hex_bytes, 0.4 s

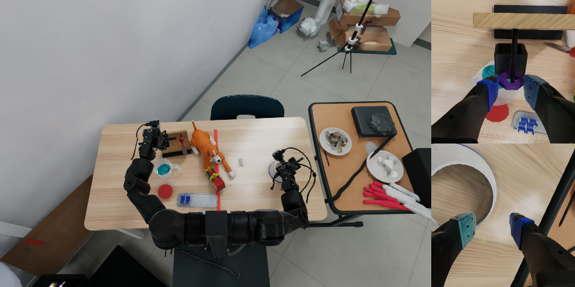R 351 1193 480, 29 84 46, 76 -50 41, 33. L -276 1073 544, -4 96 26, 99 0 17, 24. Camera 1276, -1 89 46, 100 1 0

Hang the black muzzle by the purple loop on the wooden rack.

800800800800800800A76817800810800800800FFF
